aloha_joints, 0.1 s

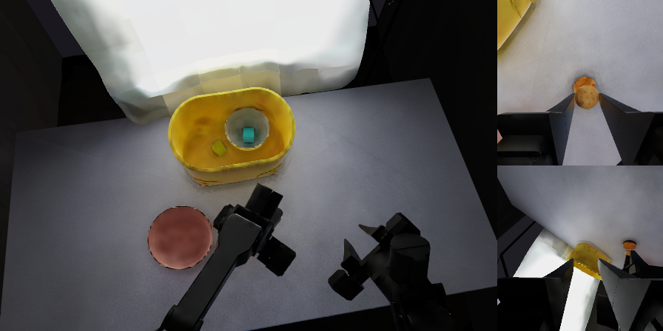R joints 1 62 49 -28 -8 140, 330 -217 188, 75 15 -64, -51 74 -43, 37. L joints -36 122 100 -54 3 9, 375 -29 54, 16 -18 -97, -70 -71 1, 35. Camera 149 20 996, 41 -5 -91, -12 -99 0
[-0.624, 2.134, 1.743, -0.938, 0.050, 0.149, 0.40, 0.019, 1.083, 0.864, -0.486, -0.136, 2.441, 0.43]

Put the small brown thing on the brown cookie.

[-0.623, 2.184, 1.758, -0.906, 0.052, 0.157, 0.35, 0.019, 1.083, 0.864, -0.486, -0.136, 2.441, 0.43]
